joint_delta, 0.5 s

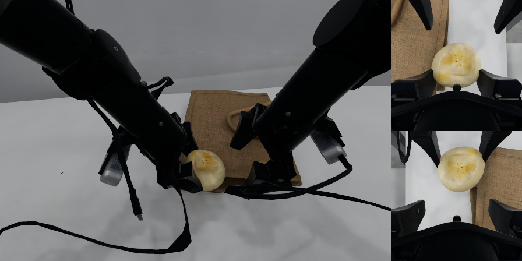R joints 27 102 -46 49 30 83, 236 -57 137, 2 47 -88, 100 -4 0, 94. L joints -36 109 -51 -48 28 -86, 245 26 119, 1 -45 -89, -100 -2 -1, 64. Camera 19 8 393, 77 3 -63, -1 -100 -5

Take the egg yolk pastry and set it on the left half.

R360394575448596427505 L678477552496569671493
